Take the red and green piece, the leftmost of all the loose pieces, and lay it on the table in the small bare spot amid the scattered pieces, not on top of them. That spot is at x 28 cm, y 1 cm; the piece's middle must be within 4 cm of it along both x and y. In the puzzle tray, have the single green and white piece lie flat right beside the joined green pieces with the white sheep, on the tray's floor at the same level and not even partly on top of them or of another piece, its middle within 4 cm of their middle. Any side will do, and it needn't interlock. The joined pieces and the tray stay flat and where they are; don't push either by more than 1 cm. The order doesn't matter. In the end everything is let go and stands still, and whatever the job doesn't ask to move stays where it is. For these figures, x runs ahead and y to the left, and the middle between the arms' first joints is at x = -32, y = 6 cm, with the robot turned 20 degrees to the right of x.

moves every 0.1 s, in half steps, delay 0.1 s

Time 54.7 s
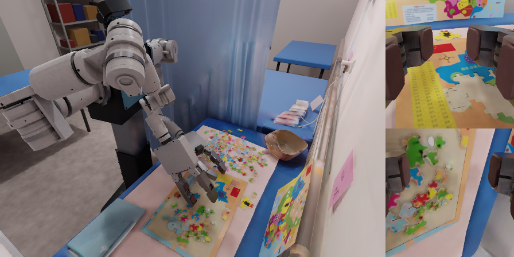C535 R513684388552577462571437468101e460529388 L534687427566521428426500433051e433671584

hold
R500470487
R500440477
R502426470
R504426469
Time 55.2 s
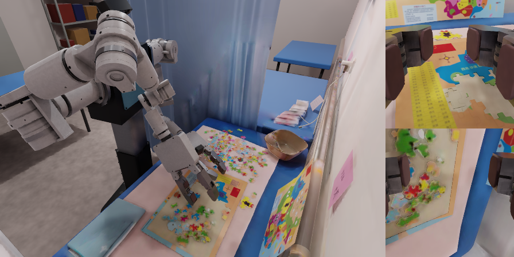C535 R513676385551577462571437469101e456524383 L534687427566521428426500433051e433671584

R504456482
R502486495
hold
hold
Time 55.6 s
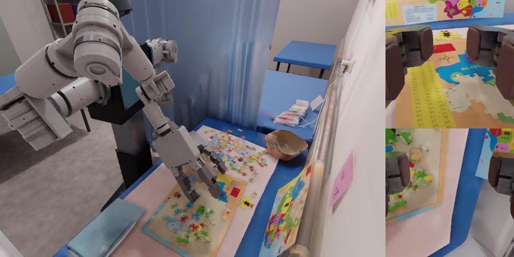C535 R514668381552576461570436468101e451518377 L534687427566521428426500433051e433671584

hold
hold
hold
hold
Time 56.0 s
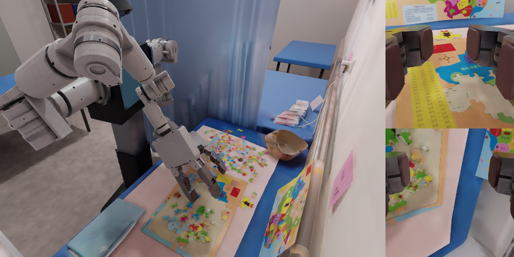C535 R514668381552576461570436468101e451518377 L534687427566521428426500433051e433671584

hold
hold
hold
hold
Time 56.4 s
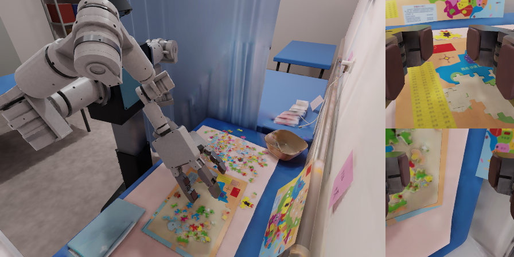C535 R513668381552576461570436468101e451518377 L534687427566521428426500433051e433671584

hold
hold
hold
hold
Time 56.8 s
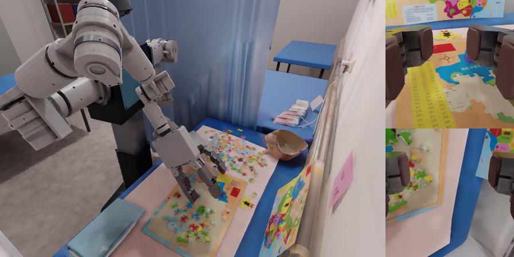C535 R513668381552576461570436468101e451518377 L534687427566521428426500433051e433671584

done
